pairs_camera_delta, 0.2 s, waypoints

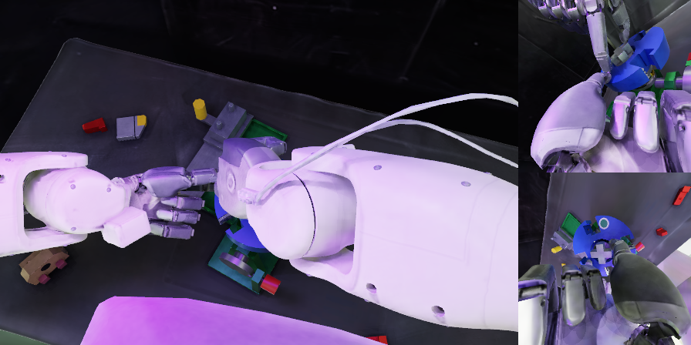R 9 24 609, 28 1 96, 83 51 -25, 57, tips -51 -60 202, -48 -126 203, -21 -75 99, -2 -79 92, 15 -87 82. L -48 20 650, 100 -4 0, 1 40 92, 27, tips -45 80 197, -45 117 199, -20 75 102, 0 77 96, 19 83 84. Camera 796, 0 -40 -92

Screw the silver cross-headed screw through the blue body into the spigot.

R: position x=-1 y=+1 z=+1 rotation rx=-0.5 ry=-3.1 rz=-6.8 grip=+2 little little_x=+0 little_y=+0 little_z=+0 | L: position x=+3 y=-5 z=+1 rotation rx=+0.0 ry=+2.0 rz=+4.6 grip=-27 index index_x=+0 index_y=+0 index_z=+0 middle middle_x=+0 middle_y=+0 middle_z=+0 ring ring_x=+0 ring_y=+0 ring_z=+0
